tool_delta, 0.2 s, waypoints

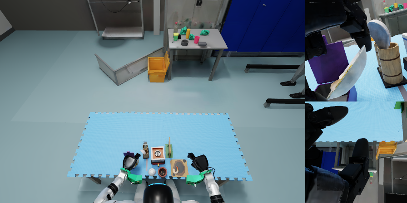R 219 994 323, -26 85 45, -43 -52 74, 39, tips -3 58 135, -5 106 133, -43 38 56. L -152 1089 345, 9 91 41, -57 38 -73, 85, tips 4 -35 135, 1 -132 137, -38 -38 67. Camera 1182, -2 77 64, 100 3 0

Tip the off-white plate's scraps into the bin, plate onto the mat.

R500500500500500500506t500500500i500500500 L494505496507526489456i500500500
